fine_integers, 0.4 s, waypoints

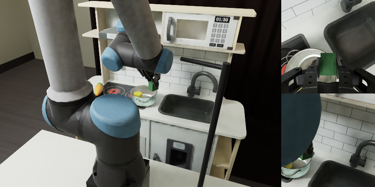R 416 34 108, 38 -24 -90, -49 -87 2, 25. Camera -379 -203 520, 82 30 -49, 35 -94 1
41639,3414,10799,28370,-7331,6563,2476

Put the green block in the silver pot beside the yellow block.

42411,4919,10600,28326,-7341,6969,0
